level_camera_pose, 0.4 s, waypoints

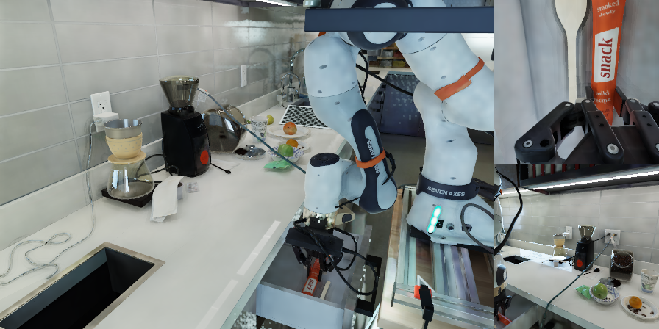R 187 629 772, 0 100 1, -90 0 43, 30. Camera 491, 0 36 93, 100 0 0
R547657443500600501410500543030

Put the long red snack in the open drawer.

R546658443500600500409500542000
